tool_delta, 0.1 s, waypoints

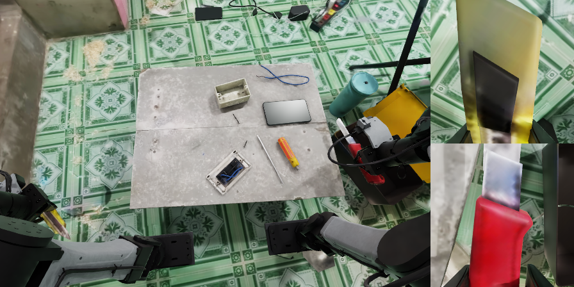R 434 604 147, 2 99 11, 91 -6 42, 35. L -420 663 9, 6 100 -7, 66 2 75, 35. Camera 668, 4 95 29, 100 -4 0

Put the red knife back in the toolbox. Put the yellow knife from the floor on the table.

R497542500500502498465 L495536457502506502465
